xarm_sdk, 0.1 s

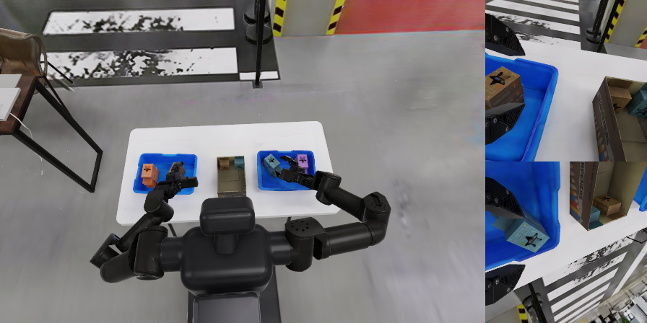R 489 -272 145, 70 44 -56, 71 -34 62, 69. L 478 224 146, 72 -16 -67, -69 -15 -71, 69. Camera -140 -38 1397, 46 -3 -89, -5 -100 1
right.set_servo_cartesian([489.2, -272.1, 145.3, 132.5, -33.4, 95.6])
right.set_gripper_position(562)
left.set_servo_cartesian([478.1, 223.7, 145.6, -133.6, -12.8, -91.0])
left.set_gripper_position(566)

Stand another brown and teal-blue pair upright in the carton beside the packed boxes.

right.set_servo_cartesian([487.9, -276.0, 142.3, 135.2, -38.3, 90.5])
right.set_gripper_position(567)
left.set_servo_cartesian([470.7, 245.8, 144.5, -133.8, -20.8, -85.4])
left.set_gripper_position(571)
